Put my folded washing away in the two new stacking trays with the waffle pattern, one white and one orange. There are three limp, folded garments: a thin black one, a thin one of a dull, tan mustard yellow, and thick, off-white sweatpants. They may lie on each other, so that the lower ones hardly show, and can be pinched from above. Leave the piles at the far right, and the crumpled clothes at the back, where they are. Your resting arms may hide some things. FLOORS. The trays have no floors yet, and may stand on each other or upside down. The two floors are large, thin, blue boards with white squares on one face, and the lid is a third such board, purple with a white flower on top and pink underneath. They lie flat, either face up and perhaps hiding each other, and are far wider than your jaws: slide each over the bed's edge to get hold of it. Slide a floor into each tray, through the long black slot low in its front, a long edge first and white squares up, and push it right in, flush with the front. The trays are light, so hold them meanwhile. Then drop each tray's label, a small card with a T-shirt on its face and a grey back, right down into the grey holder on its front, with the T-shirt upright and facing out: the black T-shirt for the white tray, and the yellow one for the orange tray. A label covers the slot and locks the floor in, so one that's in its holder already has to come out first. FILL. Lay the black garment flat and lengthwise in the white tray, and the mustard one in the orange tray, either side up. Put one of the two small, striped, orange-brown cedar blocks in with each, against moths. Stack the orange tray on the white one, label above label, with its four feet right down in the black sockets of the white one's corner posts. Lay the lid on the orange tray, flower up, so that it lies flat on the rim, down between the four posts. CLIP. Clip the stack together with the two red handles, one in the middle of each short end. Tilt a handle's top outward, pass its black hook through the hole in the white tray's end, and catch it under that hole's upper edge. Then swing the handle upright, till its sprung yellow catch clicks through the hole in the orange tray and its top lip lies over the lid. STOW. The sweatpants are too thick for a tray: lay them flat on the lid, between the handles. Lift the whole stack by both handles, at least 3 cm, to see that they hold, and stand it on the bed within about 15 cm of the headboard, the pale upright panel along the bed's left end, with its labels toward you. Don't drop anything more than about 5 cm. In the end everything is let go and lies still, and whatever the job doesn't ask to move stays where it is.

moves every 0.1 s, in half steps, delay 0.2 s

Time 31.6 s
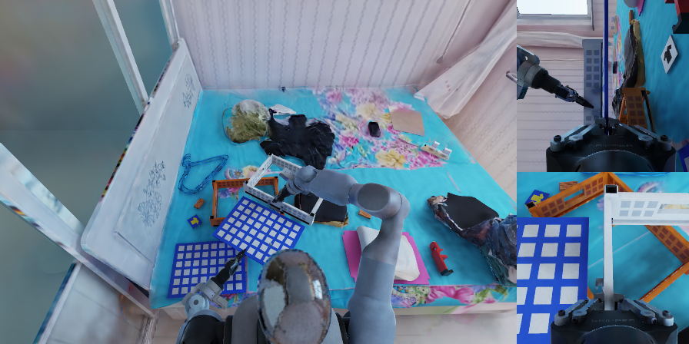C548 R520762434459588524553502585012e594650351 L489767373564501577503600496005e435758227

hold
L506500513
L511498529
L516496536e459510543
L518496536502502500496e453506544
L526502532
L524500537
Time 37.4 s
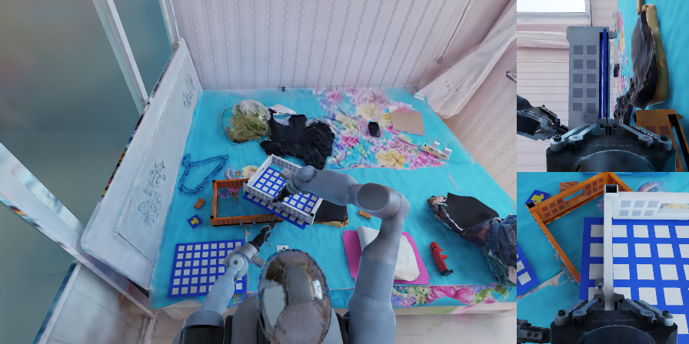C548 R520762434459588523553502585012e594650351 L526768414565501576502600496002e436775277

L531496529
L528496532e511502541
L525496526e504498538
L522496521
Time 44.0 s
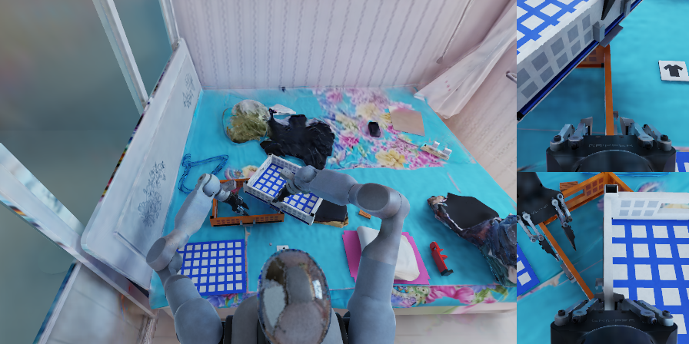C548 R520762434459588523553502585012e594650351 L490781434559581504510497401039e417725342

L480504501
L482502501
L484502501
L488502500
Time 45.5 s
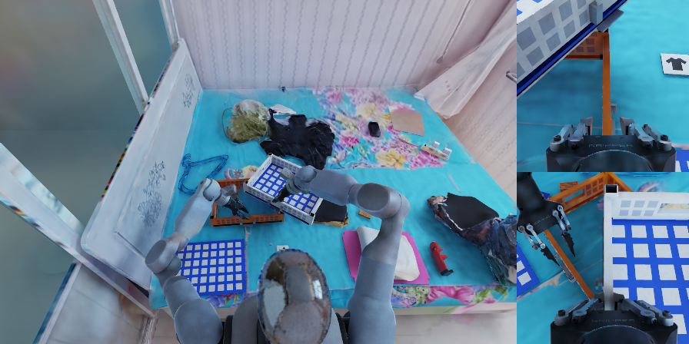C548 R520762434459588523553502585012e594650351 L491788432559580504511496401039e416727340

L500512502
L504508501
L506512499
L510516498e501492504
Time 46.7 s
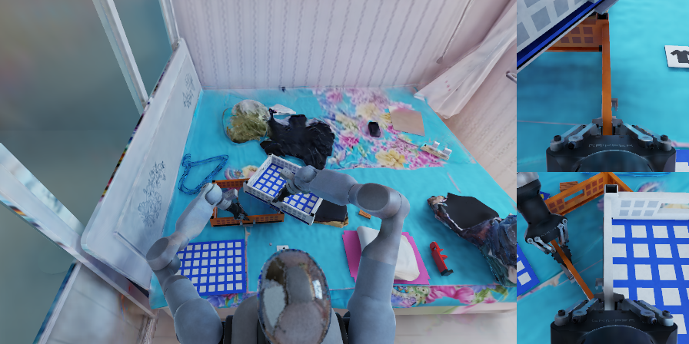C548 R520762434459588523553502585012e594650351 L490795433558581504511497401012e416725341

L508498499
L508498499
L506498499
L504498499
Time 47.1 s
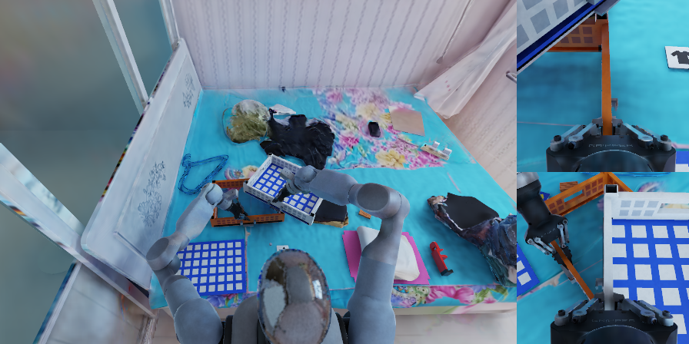C548 R520762434459588523553502585012e594650351 L491795433558581504512497401012e416725341

hold
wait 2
L500488500
L498476500
L489470482
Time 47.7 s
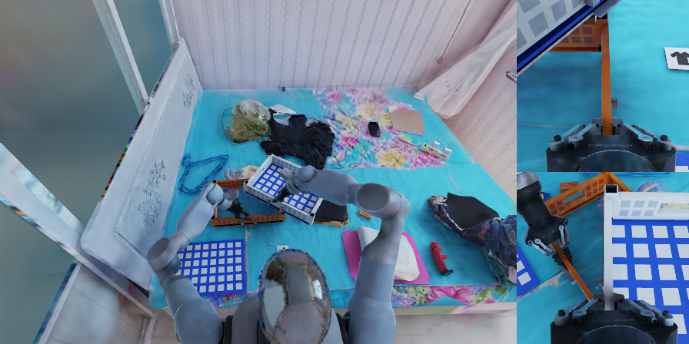C548 R520762434459588523553502585012e594650351 L492795432558581504511496401012e415725341

L476470465502502500490
Re486490498 L461482438
Re484488499 L460490417500502500490
L459494410500504500490e428480431
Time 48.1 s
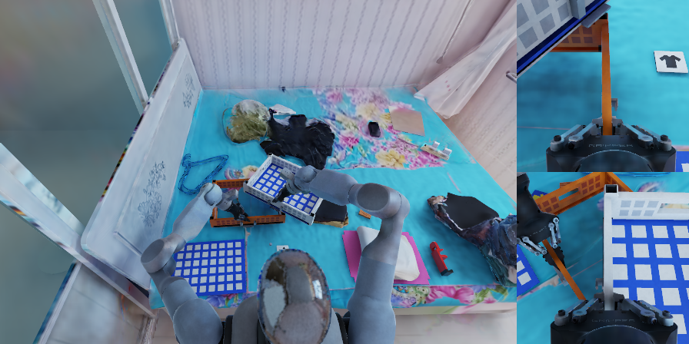C548 R521762435459588523553502585012e594650351 L490790425559581503509497401012e409723336

L461492411e434474432
L457496410500504502490
L459496410
L461496409500504502490
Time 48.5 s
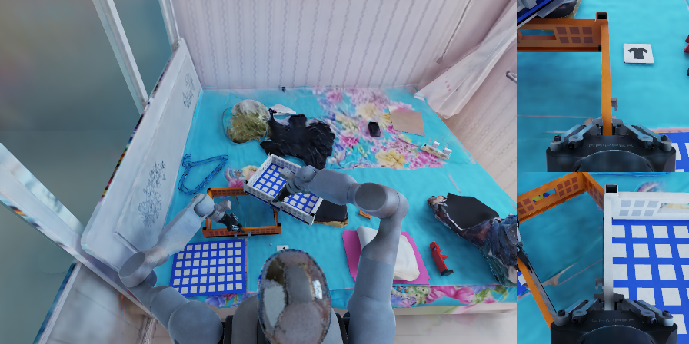C548 R520762435459588524553502585012e593649351 L482789407559581501507496400012e397720322

L459494412
R485500496500492500490 L455494412502504500490
R474502492500484500490 L447498412
R458506489500478498490 L439502415500502500490
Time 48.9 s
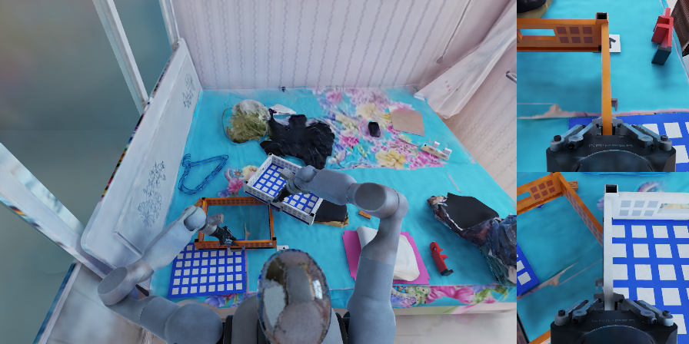C548 R519762434458588522549502587012e590649352 L474788386559581499504497400012e386714305

R451508488500474498490 L435504415500504500490
R443504487500470500490 L431506416
R445504489500472500490 L429508414500502502490
R445504489500472500490e485534521 L431510412
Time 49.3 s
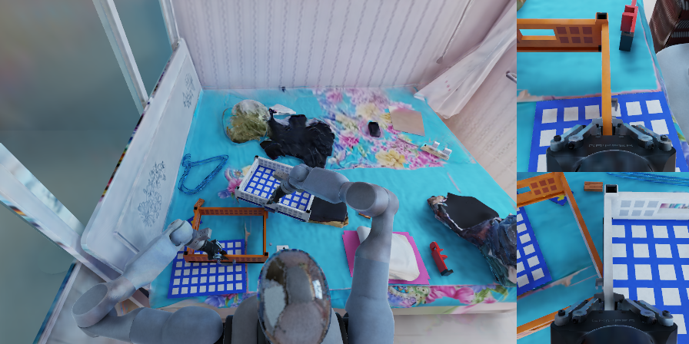C548 R510763431456589514533502594012e586652354 L464789372559581499501497400012e381706291

R445506487500472500490e489542522 L431508412498502502490
R443504489500474502490 L429508412
R443504489500472502490 L429508414498502500490
R450516490500474502490e477544520 L436508421
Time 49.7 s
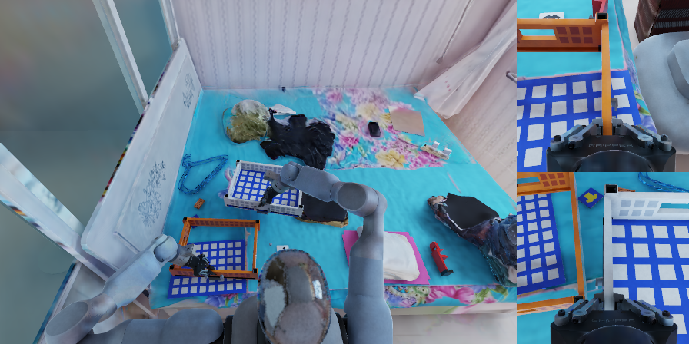C548 R500764428455589505513501599012e581658358 L451790354559581497498498400012e379693276

R463532494500480500490e487554522 L442508431498500502490
R475558496498490502490 L459504450
R486578498 L470502468
R497596496 L486500486
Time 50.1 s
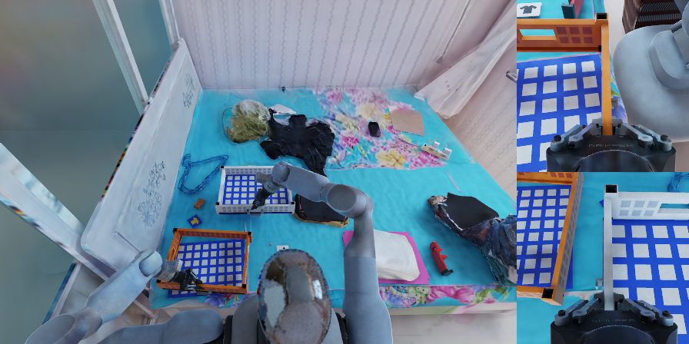C548 R491772427454589498498501600012e576668362 L441792340559581495496497400012e379682266

R502600498e513588518 L489500494e502484500
R499586496e517588515 L492498499e502488502
R495570497 L492498499
R496544501 L492498499
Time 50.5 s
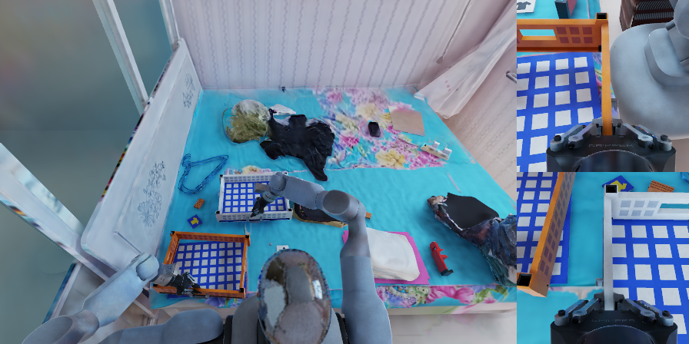C548 R491788426454589498497501600012e576679365 L440792339559581495496496400012e380680265

R498528500 L492498501
R498512500e506522501 L494498501
R500506500e508518501 L496498503
R498500498498500500528
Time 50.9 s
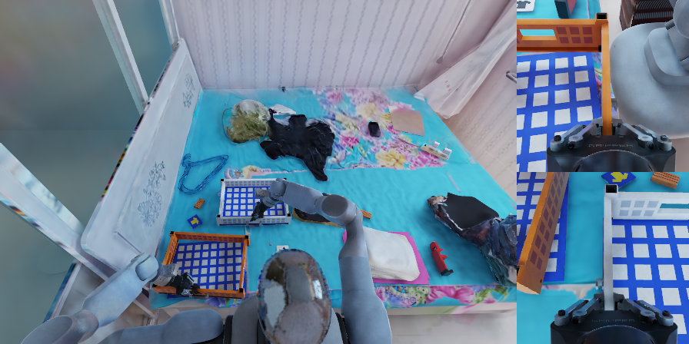C548 R491795426454589498497501600012e577686366 L440792339558581495497497400012e380679265

R500500498500500500528
R500502498500500500524
R501506492498500498507
R501506494
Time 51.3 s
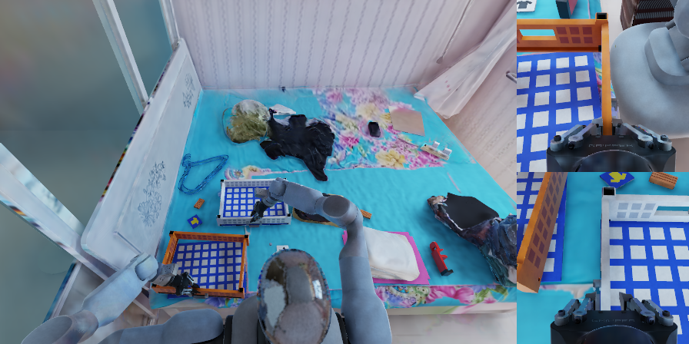C548 R491794427454589498498501600038e577687366 L440792339558581496497497400012e380679265

R501504496
R502504498
hold
hold
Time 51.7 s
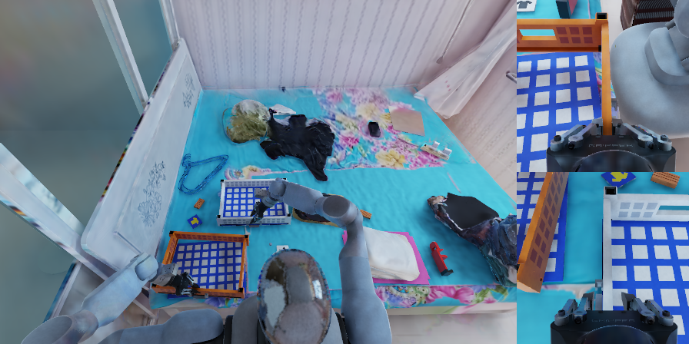C548 R491794426454589498498501600039e577687366 L440792339558581496497497400012e380679265

hold
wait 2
R502482500
R506464501
R518436497500500502540
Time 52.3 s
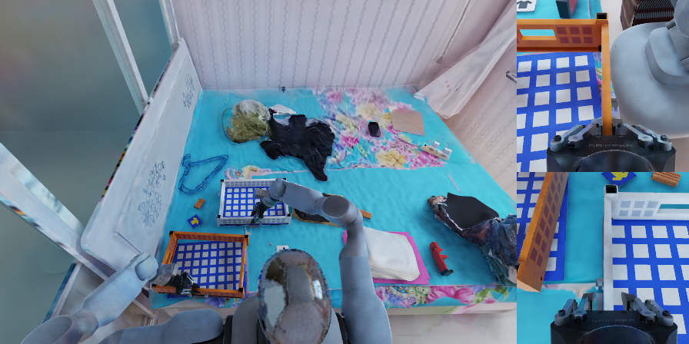C548 R491794426455589497498502600039e579686365 L440792339558581496497497400012e380679265

R529420491499500504540e563466488
R558442460496500511537e610480476
R580472430495500517518
R601504410495498517508
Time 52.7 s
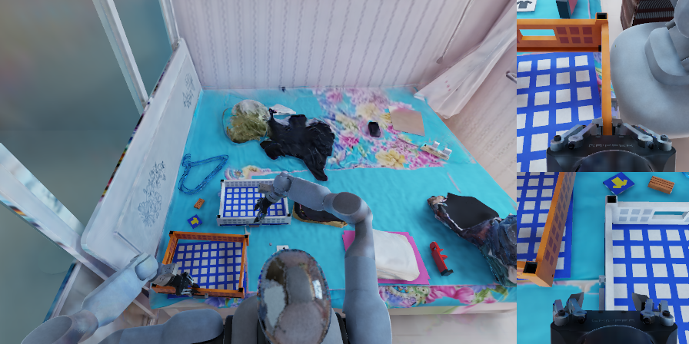C548 R498781424451587497498502600080e591681362 L439792339558581496497497400012e380679265

R596512405495496519500
R596530407497498519500e629532432
R593542412499498518500e619544423
R583552413499498518500
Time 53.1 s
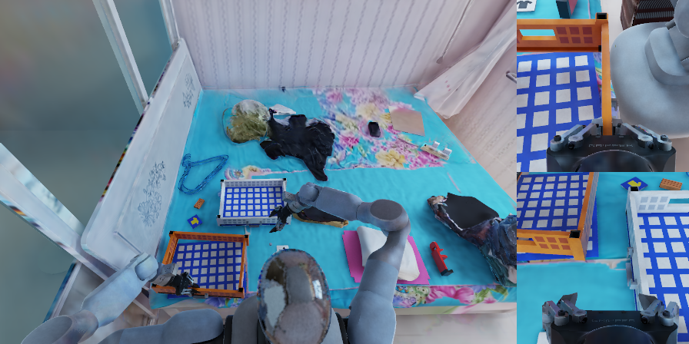C548 R520784408441581495497504600087e617682351 L439792339558581496497497400012e380679265

R580556422501500518500
R568552436502502514500
R556548448502502510500
R531528466501500508500
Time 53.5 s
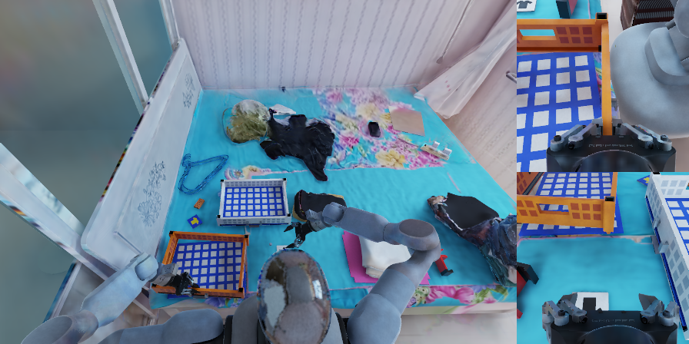C548 R539796392431572496497502600087e635690337 L439792339558581496497497400012e380679265

R523520478e520520474
R507506493e512514486
hold
R498496500
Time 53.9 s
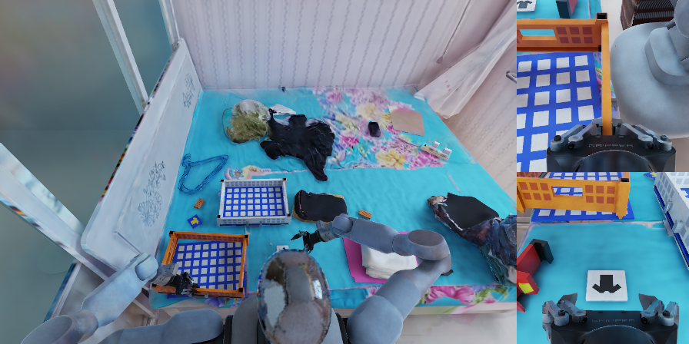C548 R543800388430571496497502600087e639693332 L439792339558581496497497400012e380679265

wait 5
R494512501
R486526500
R484532499
R488528498
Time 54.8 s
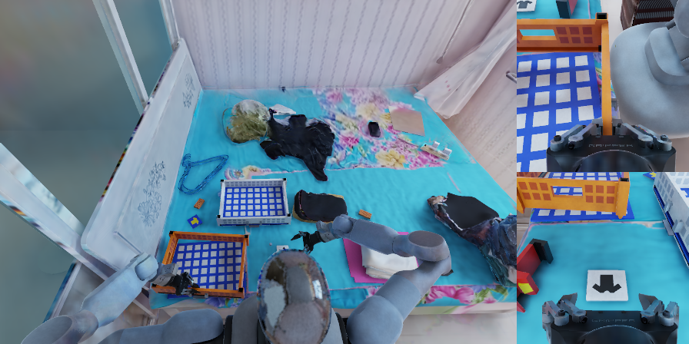C548 R541802388429571497497502600087e639694333 L439792339558581496497497400012e380679265

R492522501
R494514501
R496512501
R494512501
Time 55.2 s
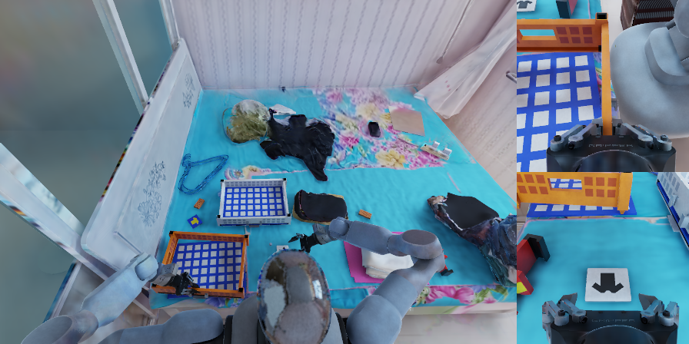C548 R539806388429571497497502600087e637697335 L439792339558581496497497400012e380679265

R492514499
R492516499
R494516499
R496510501500500502468e500512498
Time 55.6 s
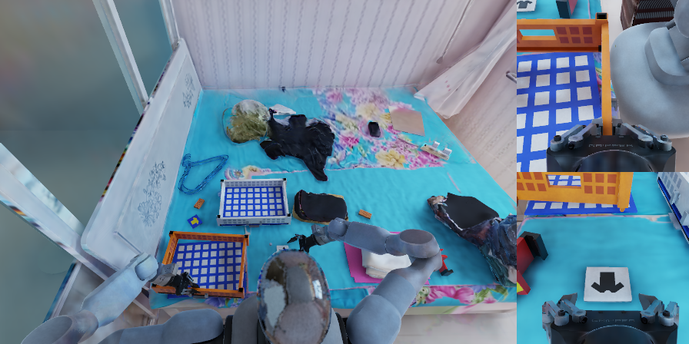C548 R538808388429571497497502600087e636698336 L439792339558581496497497400012e380679265

R498504500500500502468e503508495
R500500500500502500476
R502502500500500500486
R502502500500500500486
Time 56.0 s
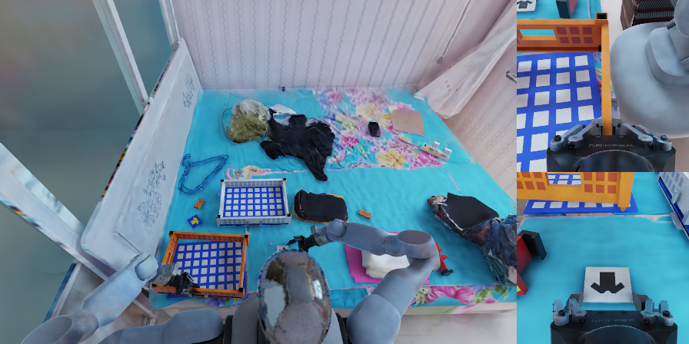C548 R537809388429570497497502600069e636699336 L439792339558581496497497400012e380679265

R502502500500500500486
hold
hold
hold
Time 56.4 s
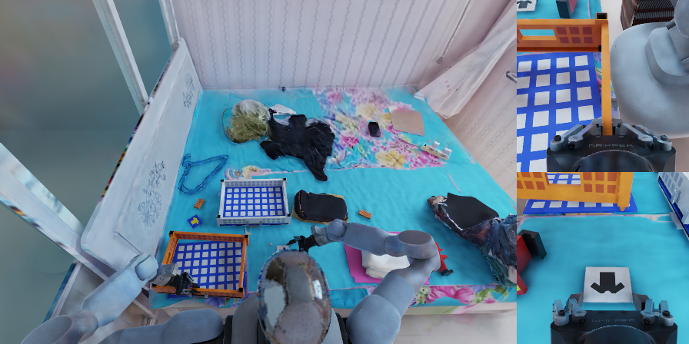C548 R538809388429570497497502600069e636699336 L439792339558581496497497400012e380679265

hold
R500484500
R500464500
R487450510511490490490
R473450521521480482490
R456454528529472477490
R456466530532470472490
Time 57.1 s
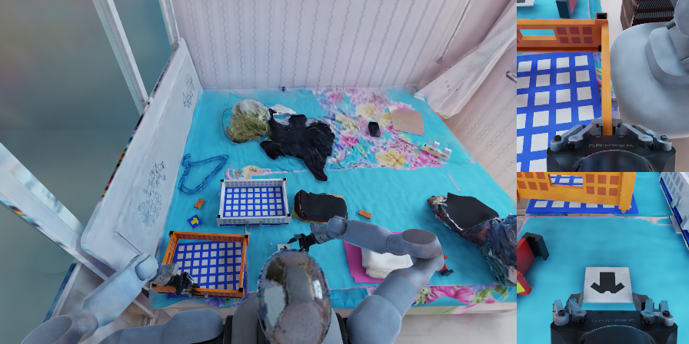C548 R537802389435576497491495599069e635694337 L439792339558581496497497400012e380679265

R454470528532468472490e454466542
R454472528532466470490e450468543
R454472530532468470490
R450468531532468472490
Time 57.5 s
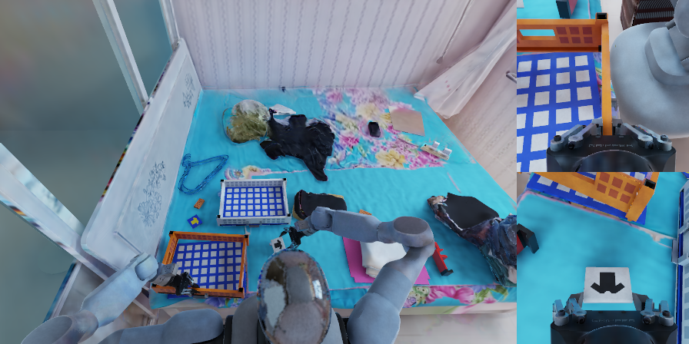C548 R529798396454589503466478591069e626686345 L439792339558581496497497400012e380679265

R456470530532468470490
R458474527532468470490
R458474527532468470490
R460474527529468469490
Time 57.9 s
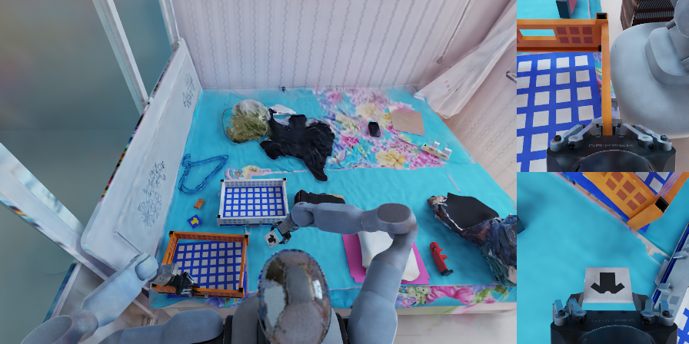C548 R520793402471594517440469574069e612678354 L439792339558581496497497400012e380679265

R458474529531468468490
R459474533532468470490
R462476529531468468490e417474516
R463474533531468468490e421482511
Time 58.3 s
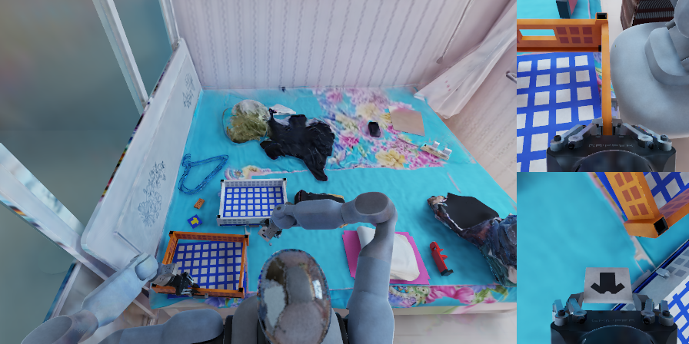C548 R512789408487593533419471550070e594669359 L439792339558581496497497400012e380679265

R456474530530468471490
R459472533532470470490
R462474531532470470490e428494504
R462476531532470470490e440508504
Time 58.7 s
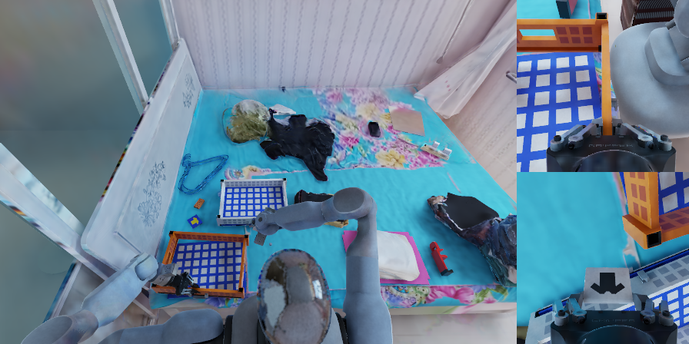C548 R503783415498584555403485520070e576665361 L439792339558581496497497400012e380679265

R467484522524478476490
R470486517519480481490
R484490515512488488490e502536512
R489496506507494493490e510534511
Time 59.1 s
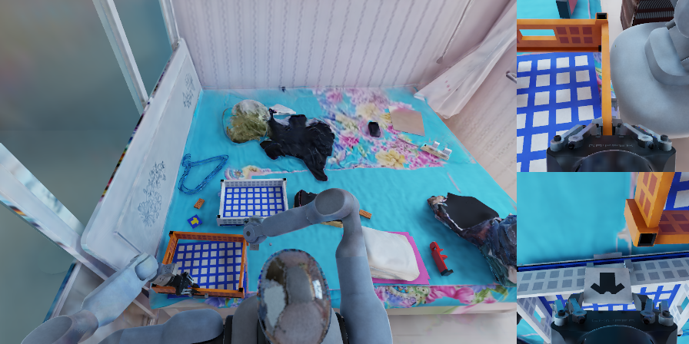C548 R497779420501573568400499503070e567666362 L439792339558581496497497400012e380679265

R494498501
R496498499
hold
hold
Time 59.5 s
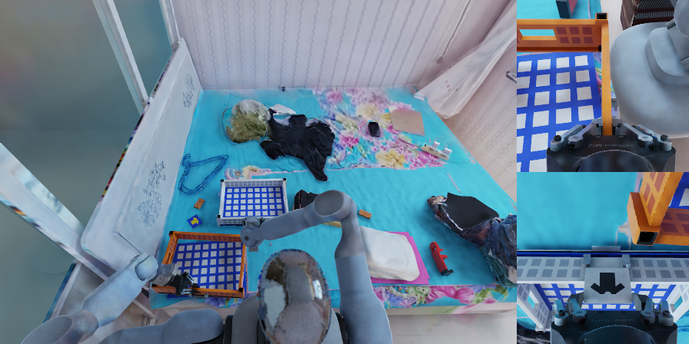C548 R496779420501571570400502500070e567671363 L439792339558581496497497400012e380679265

R499502508
R501508516
R501510518502500502490e524542510
R503512518e532552511
R503520506
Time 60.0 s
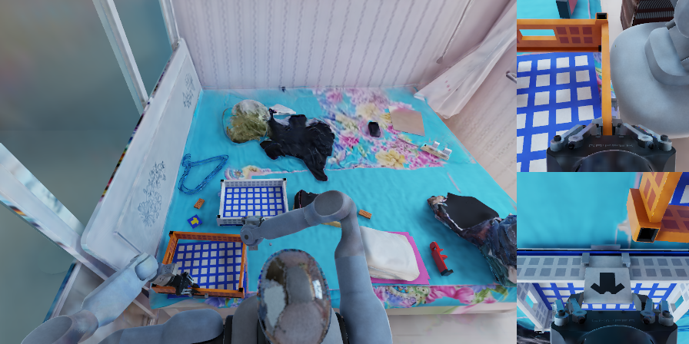C548 R496780423501570571400502500070e568674364 L439792339558581496497497400012e380679265

R498516502
R498514500e517542505
R498516500e521550507
R500528498
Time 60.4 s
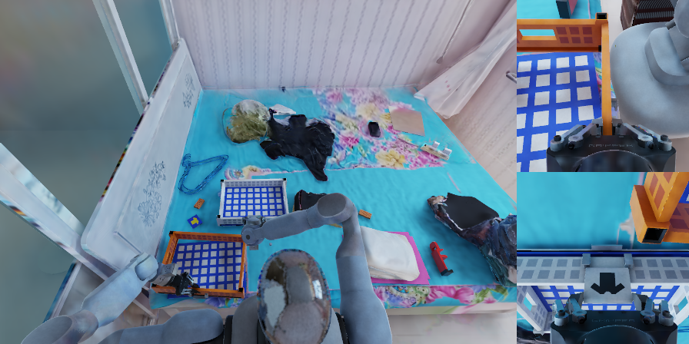C548 R496783424501570571400502499070e571681365 L439792339558581496497497400012e380679265

R500528498
R502524500e512542502
R500514498e516542501
R502516498
